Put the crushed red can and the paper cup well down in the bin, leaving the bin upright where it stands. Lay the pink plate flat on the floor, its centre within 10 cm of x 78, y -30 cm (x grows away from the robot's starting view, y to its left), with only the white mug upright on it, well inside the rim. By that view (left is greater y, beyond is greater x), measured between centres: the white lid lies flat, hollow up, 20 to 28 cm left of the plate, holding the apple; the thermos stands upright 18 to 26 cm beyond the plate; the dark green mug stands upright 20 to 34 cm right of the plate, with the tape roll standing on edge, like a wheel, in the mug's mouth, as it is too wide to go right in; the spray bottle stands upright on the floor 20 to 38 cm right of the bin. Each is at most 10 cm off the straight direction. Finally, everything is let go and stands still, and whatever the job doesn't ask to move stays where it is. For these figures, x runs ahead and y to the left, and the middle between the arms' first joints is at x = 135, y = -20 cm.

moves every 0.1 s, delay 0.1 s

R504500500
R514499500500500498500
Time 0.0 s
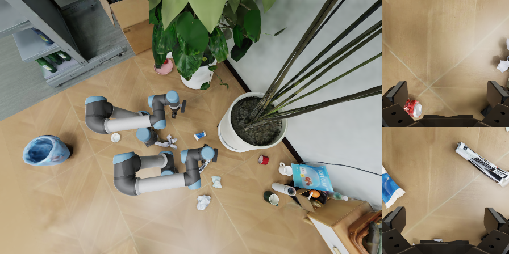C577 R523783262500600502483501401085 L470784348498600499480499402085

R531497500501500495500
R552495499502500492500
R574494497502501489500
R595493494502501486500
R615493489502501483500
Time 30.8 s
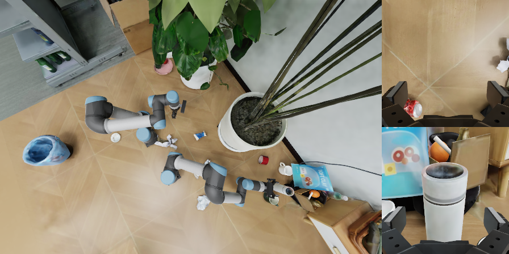C577 R675810194595526483482500402085 L470784348498600499480499402085

R519509498
R521509498
R522509498
R519507499
R518506499
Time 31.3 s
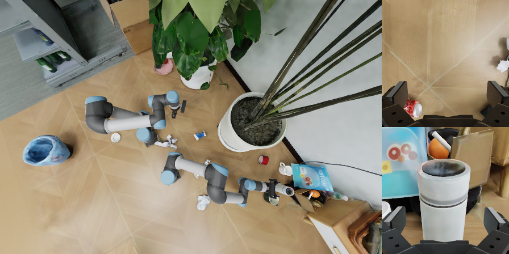C577 R681812193595526483482500402085 L470784348498600499480499402085

R518505499
R517505499
R517504499
R516504499
R515503500
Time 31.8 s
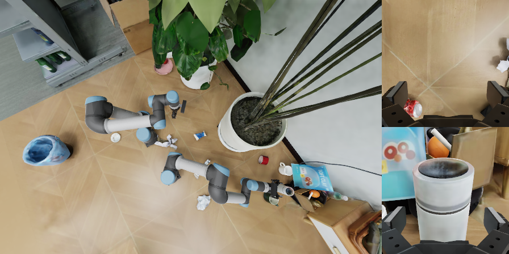C577 R686814192595526483482500402085 L470784348498600499480499402085

R513503500
R512503500
R511502500
R510502500
R509502501
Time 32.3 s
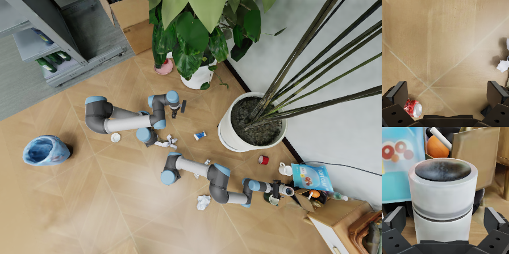C577 R689815191595526483482500402085 L470784348498600499480499402085

R509502501
R508501501
R507501501
R506501501
R506501501
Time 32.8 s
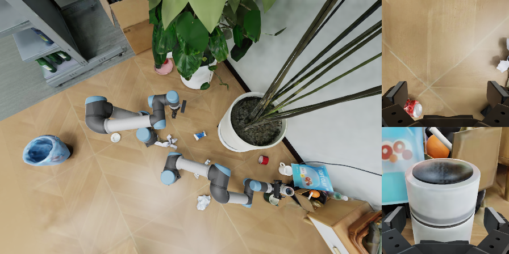C577 R692816191595526483482500402085 L470784348498600499480499402085

R505501501
R505501501
R505500502
R505500502
R505500502
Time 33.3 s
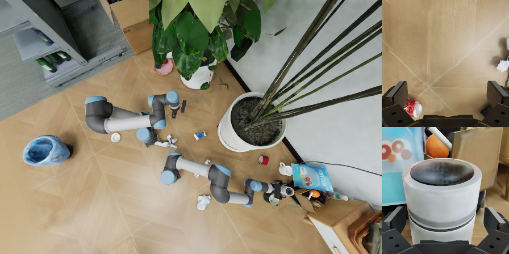C577 R693816191595526483482500402085 L470784348498600499480499402085

R505501502
R505501501
R505501501
R505501501
R504500501
